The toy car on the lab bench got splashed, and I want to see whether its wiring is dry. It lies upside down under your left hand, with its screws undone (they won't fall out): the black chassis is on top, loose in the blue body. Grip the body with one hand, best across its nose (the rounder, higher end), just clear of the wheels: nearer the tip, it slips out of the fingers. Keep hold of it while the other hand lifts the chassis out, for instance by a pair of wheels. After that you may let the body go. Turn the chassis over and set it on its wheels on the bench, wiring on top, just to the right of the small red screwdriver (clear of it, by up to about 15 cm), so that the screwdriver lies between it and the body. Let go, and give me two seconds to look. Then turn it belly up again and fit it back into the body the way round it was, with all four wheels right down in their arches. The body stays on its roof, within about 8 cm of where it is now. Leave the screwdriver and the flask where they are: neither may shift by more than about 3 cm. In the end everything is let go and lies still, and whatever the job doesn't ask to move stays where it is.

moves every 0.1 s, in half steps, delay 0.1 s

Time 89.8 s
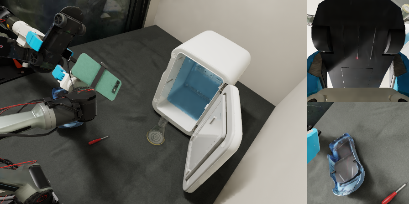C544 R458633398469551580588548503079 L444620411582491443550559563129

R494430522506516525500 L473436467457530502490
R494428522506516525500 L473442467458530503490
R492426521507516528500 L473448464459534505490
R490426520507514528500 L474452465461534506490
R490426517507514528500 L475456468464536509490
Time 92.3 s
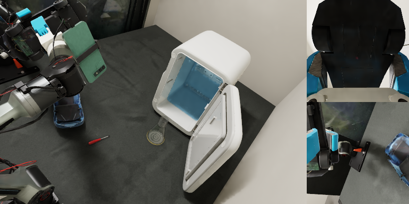C544 R442598401458531585557582498079 L436601402558464427553585501129

R514492508503506502500
R509496505
R505500503
hold
hold
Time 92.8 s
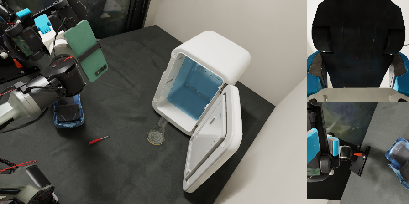C544 R444597402460529587557582498079 L436601402558464427553585501129

hold
R500504500
R500504500
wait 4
R497502505498498499500
R493502512498498496500
R488506523497498493500
R488506530498498492500
R494506529498500492500
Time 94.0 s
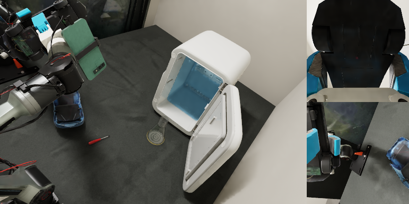C544 R441597403459530586558582499079 L436601402558464427553585501129

R499508528
R500508526
R498504522
R499502521
R498502518
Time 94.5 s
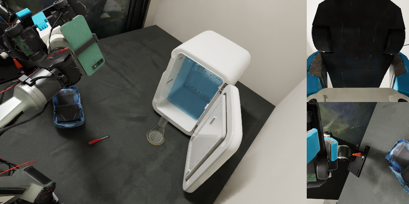C544 R440599408460532586559581498079 L436601402558464427553585501129

R499502516
R499502516
R502502513
R503500511
R503500507
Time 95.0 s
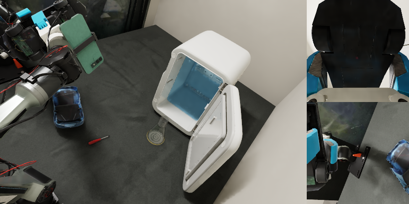C544 R439600410460532586559581498079 L436601402558464427553585501129

R504500505
R504500505
R502498504
R502498504
R502498504
hold
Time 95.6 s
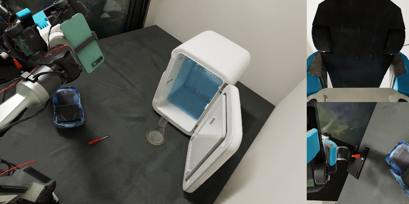C544 R439600411460532586560580497079 L436601402558464427553585501129

hold
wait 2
R497502501500500500493
R496504502500500500493
R496504502500500500460
R499504502500500500460
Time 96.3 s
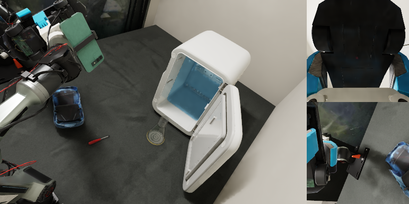C544 R439600411461532586560580498065 L436600402558464427554584501129

R500504500500500500460
R498504499500500500460
R498504499499500502460
hold
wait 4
L501502498500500500529
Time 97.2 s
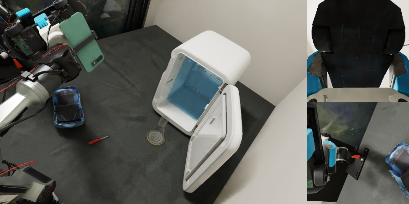C544 R439600412461532586561580498058 L436600402558463427554584500129

R499502497 L501500498500500500529
R502498492 L502500501500500500522
R506482487 L503506502
R513474471504500498490 L503506499
R521468454 L501506498
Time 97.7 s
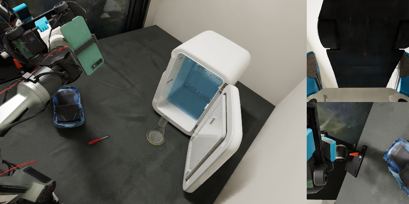C544 R440603411460535585560580495058 L436600403558463427555584501156

R538470446505508489490 L498504499
R547472442505514484490 L500504500
R556486447504520479490 L503506499
R563500454499524476490 L503506499
R558508463498524477490 L503506499
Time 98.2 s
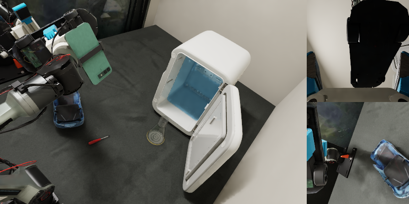C544 R451603402471538588565575488058 L436599403557462427555584500156

R560516464494524480490 L503506499
R563522463493526481490 L503506499
R567524464492526483490 L503506499
R567528464491526485490 L503506499
R567530464488524485490 L500504500
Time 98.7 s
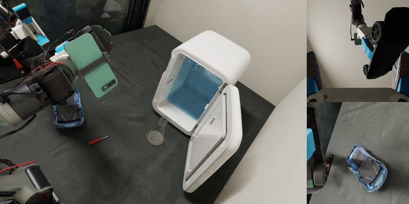C544 R464611395492548587570565471058 L436600402558463427554584500156

R565532463488524485490
R547518470493518489490 L502504501
R546522472490516489490 L502504501
R551524470489518491490
R559532466485520491490
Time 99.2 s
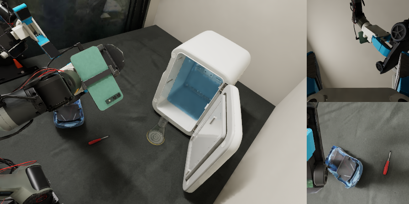C544 R475620388506557582569556455058 L436600402558463427554584500156

R550524472488516493490
R553526471488516493490
R556532471484516495490
R559544468480516495490
R552532473484512495490
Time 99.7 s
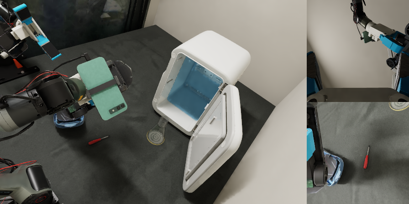C544 R484629382515567573566548442058 L436600402558463427554584500156

R552538473483512497490
R555542472480510497490
R558552467476510497490
R549538474480510497490
R550542472479508499490
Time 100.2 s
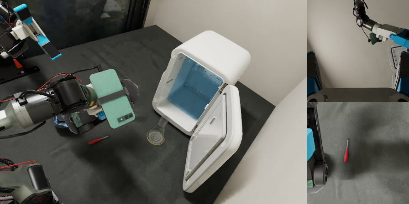C544 R492642376518578560562539431058 L436600403558463427554584500156

R550544472479508499490
R552552469475506499490
R544536475480506497490
R542540474479504499490
R543546472476502501490
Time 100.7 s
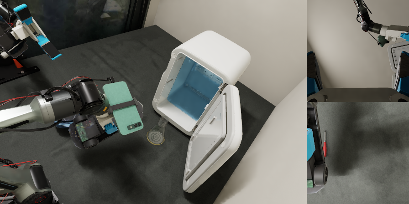C544 R499654370517588545558528423058 L436600403558463427554584500156

R543554468471500501490
R543560465468498502490
R543560465468496502490
R540552469471496501490
R536552468469494500490
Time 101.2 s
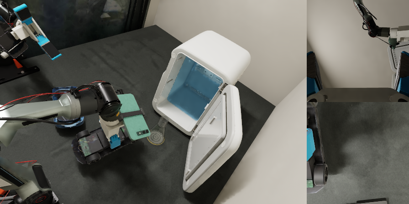C544 R504669363510596525557515419058 L436600403558463427554584500156

R534554467467492501490
R529544471472492499490
R527542475477492500490
R523538481482492498490
R522536483485492498490
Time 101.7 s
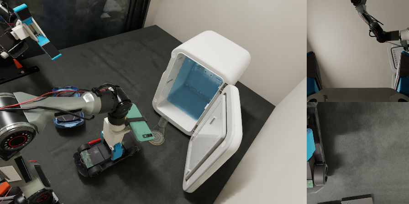C544 R507682358505600506561502421058 L436600403558463427554584500156

R517524487489494498490
R513522487492496498490
R509520489495496497490
R509520489495498497490
R508516491
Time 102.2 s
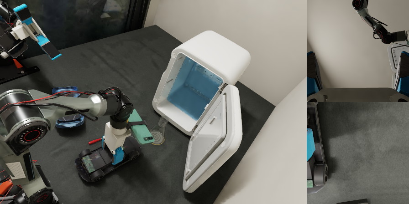C544 R508689357504600502562499422058 L436600403558463427554584500156

R510514492
R510508492
R510508492
R510512492
R510514492
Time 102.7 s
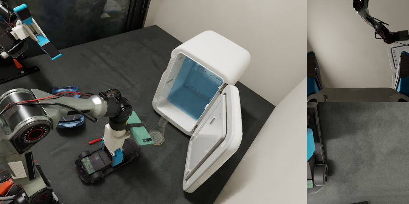C544 R508691357504600501562498422058 L436600403558463427554584500156

R508512491
R508512491
R508512491
R508512491
R508512491
R508512491
R508512491
R508512491
R508512491
R508512491
R508512491
R508512491
R508512491
R507508493498498499524
R503506495498498499524
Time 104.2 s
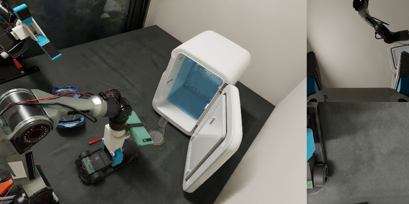C544 R508692357505600501563498422060 L436600403558463427554584500156

R500494496498500499519
R496480495
R495452492500500500500
R498424492502498497500
R496400491505498491500
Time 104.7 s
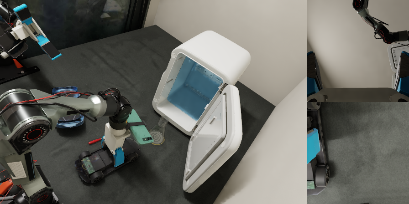C544 R509689358506600503562498422081 L436600403558463427554584500156

R498386487508498486500
R497404486507500488500
R495426485506500490500
R496458483
R498478485
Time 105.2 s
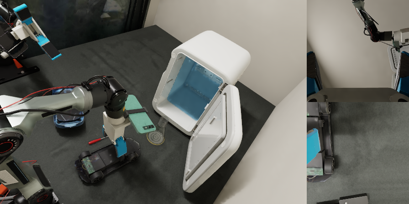C544 R509672359513599509562499422081 L436600403558463427554584500156

R499488486
R499490486
R499490486
R499490486
R500490488
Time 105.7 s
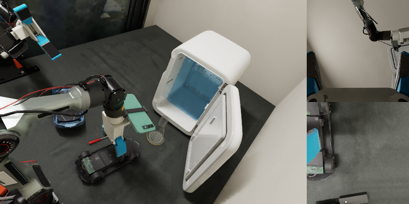C544 R508670358514599510562499422081 L436600403558463427554584500156

R501492494
R502496497
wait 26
R500510500498500503500
R500520500495500504500
R498548499492500509500
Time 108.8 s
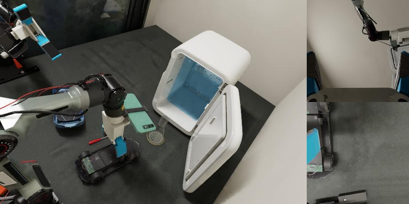C544 R508669357514599509562499422081 L436600403558463427554584500156

R497572501487500513500
R496584502486500515500
R498580503489500514500
R497568505492500509500
R497552505496500507500
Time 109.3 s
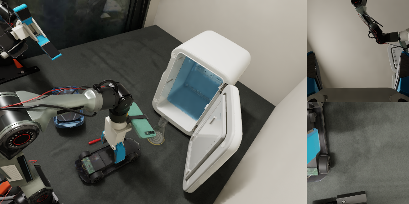C544 R508681356506600501562497422081 L436600403558463427554584500156

R497544505497502505500
R498540503
R495536504
R494534501498500503500
R494532501
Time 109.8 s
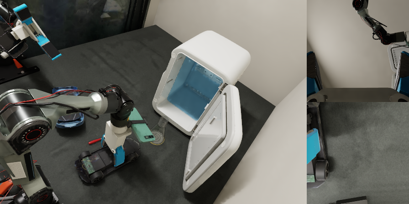C544 R508687357504600500562497422081 L436600403558463427554584500156

R494528501
R493528503
R493528503
R494524501
R494520501
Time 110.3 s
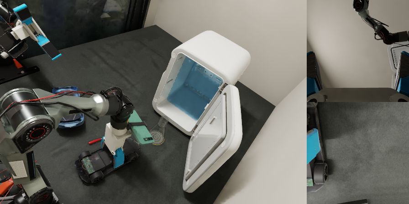C544 R508691357504600499562497422081 L436600403558463427554584500156

R494516501
R493516500
R493514500
R493514500
R494512501
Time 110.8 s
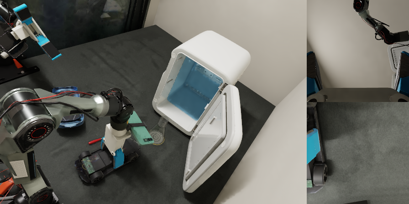C544 R508692357504600499562497422081 L436600403558463427554584500156

R496508502
R497504501
R499500502
hold
R499500502499502502460
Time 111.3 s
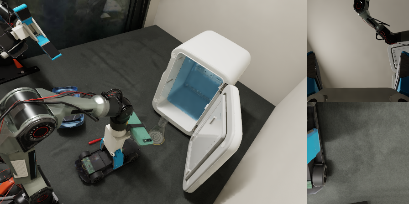C544 R508693357503600499563497422081 L436600403558463427554584500156

R499500502499502502460
R499498502500500500460
R500498500500500500460
R500498500500500500460
R500498500500500500460
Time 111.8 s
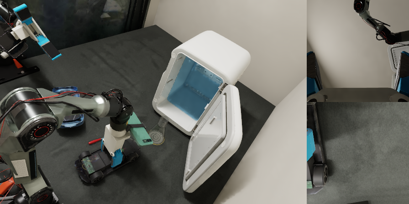C544 R508693357503600498562497422059 L436600403558463427554584500156

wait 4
R500488500
R500480500
R502456504503502499490
R501434506507502497490
R500412519520506494490
R498400529530510490490
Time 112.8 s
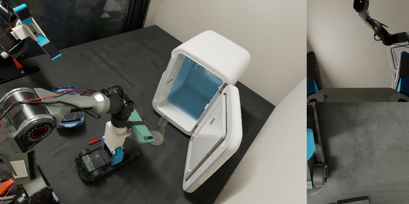C544 R508688357502600499562498421059 L436600403558463427554584500156

R492392540540512489490
R488388547546512486490
R480382551551508487490
R475380555552506485490
R464376558552502485490
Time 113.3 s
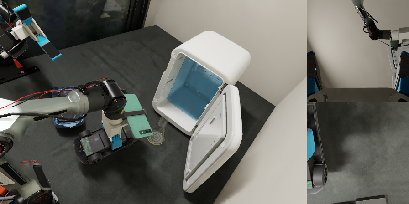C544 R505667365510596525555516418059 L436600403558463427554584500156

R457374558553500486490
R447372559553496486490
R441370562552492488490
R431370563551488489490
R425368564552486492490
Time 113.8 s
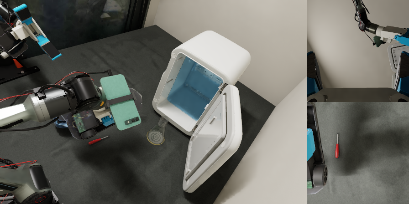C544 R494645376515582555558538428059 L436600403558463427554584500156

R420364566551482494490
R415362565551478494490
R408364565548474499490
R400368563546472502490
R395374560542468507490
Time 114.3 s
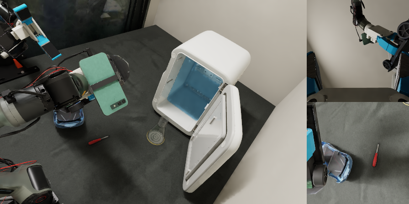C544 R479626386507565576566554448059 L436600403558463427554584500156

R392378558540466511490
R401392550535468512490
R416408545528472515490
R429422539523476516490
R459442529518486513490
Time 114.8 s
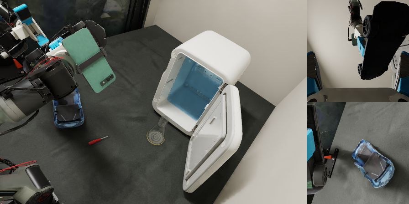C544 R456607396480547586570568479059 L436600403558463427554584500156

R464448525516488512490
R466452524514490511490
R465452523514488511490
R470450522514490511490
R479450520514494511490
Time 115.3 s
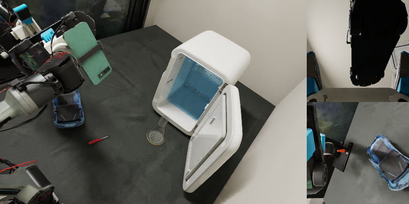C544 R448604400467542584566574489059 L436600403558463427554584500156

R482454517514496508490
R490458513513498506490
R492460514511498505490
R491458515512498507490
R488460516511498509490
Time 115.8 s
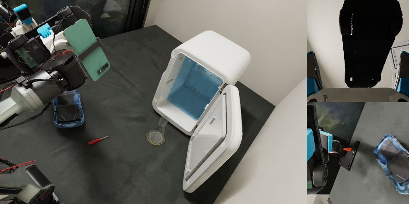C544 R445602401462540583564577493059 L436600403558463427554584500156

R484458514511498509490
R490460513510500506490
R498460511511502505490
R504462512510504506490
R505464510510504506490
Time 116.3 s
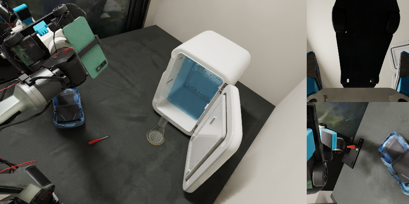C544 R442601402458539582563578496059 L436600403558463427554584500156

R505464510511504505490
R505464510510504504490
R506470509508504502490
R507480507506504501490
R507490504
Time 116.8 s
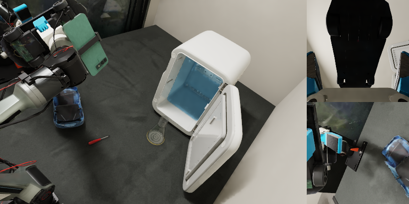C544 R442597403458535584561579498059 L436600403558463427554584500156

R503498502
hold
hold
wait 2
R496504507
R491508515
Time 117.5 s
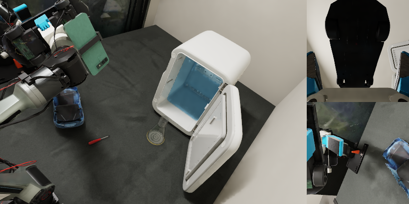C544 R443596404459534585561579498059 L436600403558463427554584500156

R487512525501502503490
R488518528
R492522528
R494520525
R497518520
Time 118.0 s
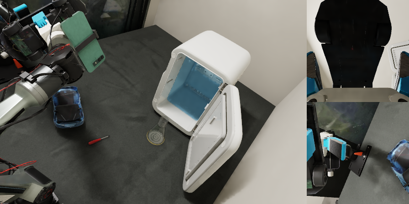C544 R439597408458532585560580500059 L436600403558463427554584500156

R499514513
R497514512
R494514513
R496514514
R498514511
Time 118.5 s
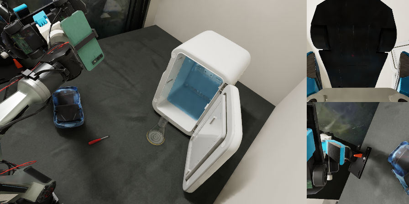C544 R438598411458532585559580499059 L436600403558463427554584500156

R499512506
R501512503
R502510501
R503510499
R501510498 L500500500500500500460
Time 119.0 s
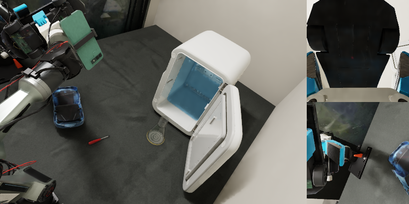C544 R437599413458532585559581499059 L436600403558463427554584500156

R501510498 L500500500500500500460
R501508498 L500500500500500500460
L503504499500498500460
L503504499500498500460
L504504500500498500460
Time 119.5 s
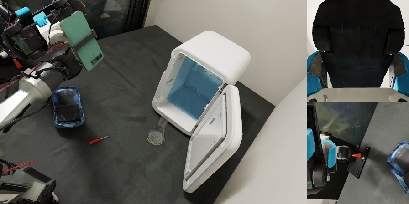C544 R438600413459533585560580498059 L435600402557462427554584500129

L504502500
L504502500
L504502500
L503502502
L503502502
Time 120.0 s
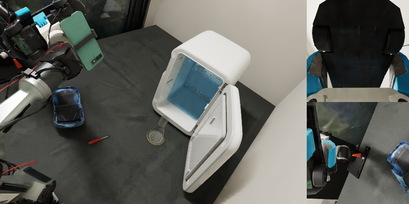C544 R438600413459533585560580498059 L435600402558462427555584500129

L504502500
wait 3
R500500500500500500524
R500500500500500500524
R499500497500500500519
R496494495 L496496500
